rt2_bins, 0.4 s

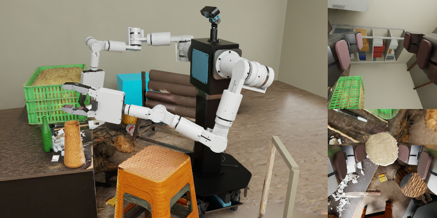R 693 -495 158, 14 -20 -97, -95 -31 -8, 57. L 859 179 458, 88 -44 15, -12 11 99, 101. Base. Camera 885 1702 926, -30 -89 -34, -95 32 0

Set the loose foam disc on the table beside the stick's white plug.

0 134 88 108 81 125 148 114 165 203 143 128 129 157 2 128 128 128
